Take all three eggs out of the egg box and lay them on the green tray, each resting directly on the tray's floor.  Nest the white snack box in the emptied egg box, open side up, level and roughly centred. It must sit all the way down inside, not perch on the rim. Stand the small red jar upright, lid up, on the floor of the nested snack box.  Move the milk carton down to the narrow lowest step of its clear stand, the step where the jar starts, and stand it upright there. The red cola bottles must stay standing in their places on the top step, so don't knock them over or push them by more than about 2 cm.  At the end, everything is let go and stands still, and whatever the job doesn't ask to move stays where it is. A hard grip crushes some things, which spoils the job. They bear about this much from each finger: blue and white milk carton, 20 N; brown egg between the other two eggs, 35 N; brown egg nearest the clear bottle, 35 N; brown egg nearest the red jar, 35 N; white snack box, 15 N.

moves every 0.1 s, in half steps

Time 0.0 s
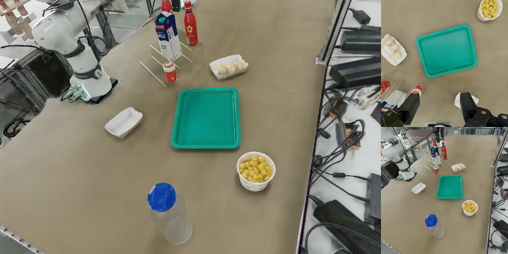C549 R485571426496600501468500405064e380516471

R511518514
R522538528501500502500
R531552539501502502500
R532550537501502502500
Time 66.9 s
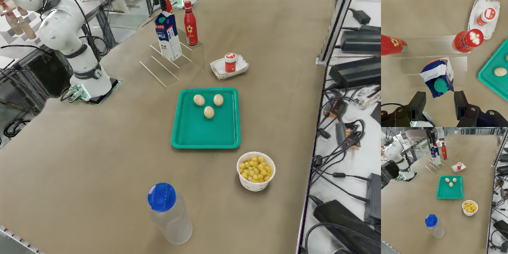C549 R457600502500600500554500416046e339517486

hold
R498508501500486500500
R499518503500474500500
R501526502500472500500
R502526499500470500500
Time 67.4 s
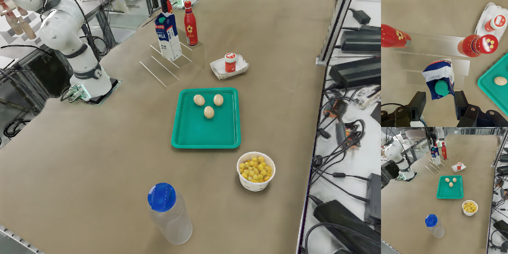C549 R457604503500600500568500427046e339517484

R502524499500470500500
R502524499499472498500
R502528499499482498500
R501528497500492500500
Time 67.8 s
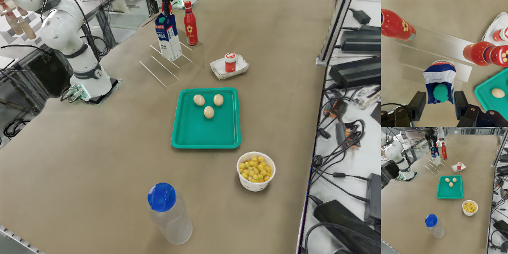C549 R457609503500600500579500439046e340516483

R501526497
R502520499
R500512500500498500500
R500510500
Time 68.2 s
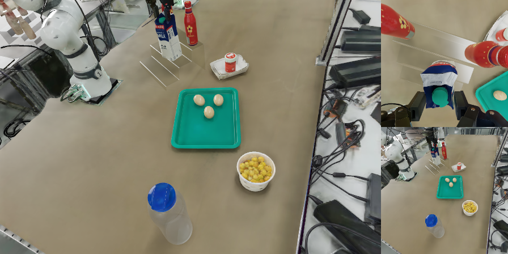C549 R457613503500600500580500440046e342516483

R502512499
R500514500
R500512500
R500508500
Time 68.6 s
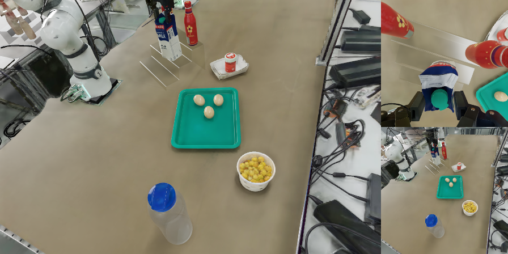C549 R457615503500600500580500440046e342516483

R500506500500500500484
R500504500500500500484
R500502500500500500486
R500500500500500500494
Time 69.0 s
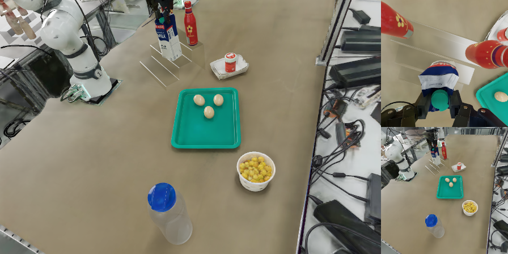C549 R457615503500600500580500440031e342516483

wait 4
R500494500
R500486500
R500474500
R499466498
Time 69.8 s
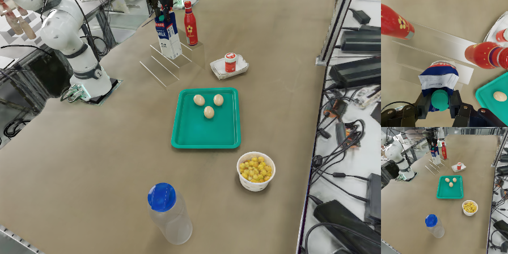C549 R458612503500600500580500440031e342516483

R498478497
R498492497
hold
hold
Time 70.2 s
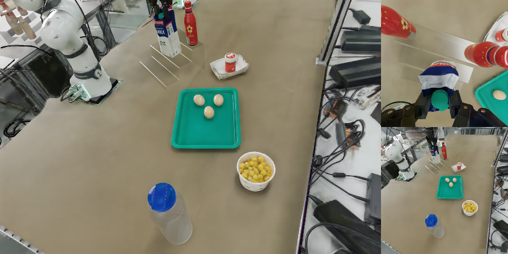C549 R457611503500600500580500440031e341516483

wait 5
R486500492498506501500
R473500484498512501500
R456500475499520498500
R450500472499524498500
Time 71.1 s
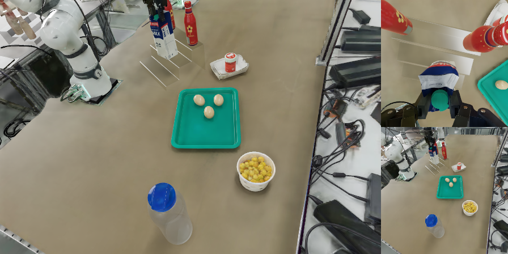C549 R452610499500600499573500431031e334518483

R443502469500528500500
R443504469500528500500
R456526475502524499500
R469546484502518499500
